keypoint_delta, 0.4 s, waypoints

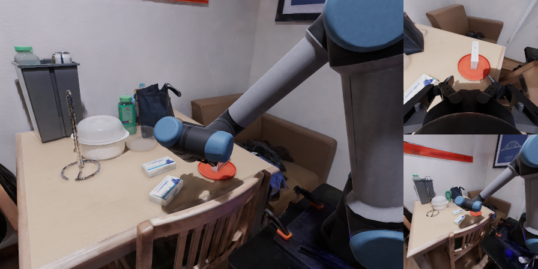R 27 430 722, 34 67 66, 89 0 -46, 85. Camera 526, 2 41 91, 100 -6 0

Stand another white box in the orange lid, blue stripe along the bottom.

R384506373478507494493508504
